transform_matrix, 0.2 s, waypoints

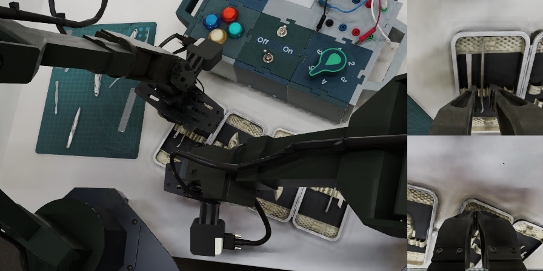R 112 106 15, 5 6 -100, 3 100 6, 0. L 225 168 28, -7 3 -100, -48 -88 0, 10. Camera -4 -1 712, 28 19 -94, 5 -98 -18
right matrix: -0.998 0.028 0.055 0.112 0.032 0.998 0.061 0.106 -0.053 0.063 -0.997 0.015; gripper: 0.000
left matrix: 0.872 -0.484 -0.069 0.225 -0.483 -0.875 0.035 0.168 -0.078 0.003 -0.997 0.028; gripper: 0.010

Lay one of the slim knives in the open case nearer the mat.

right matrix: -0.998 0.031 0.053 0.112 0.033 0.998 0.046 0.102 -0.052 0.047 -0.998 0.009
left matrix: 0.868 -0.492 -0.064 0.228 -0.490 -0.871 0.036 0.171 -0.073 0.000 -0.997 0.035
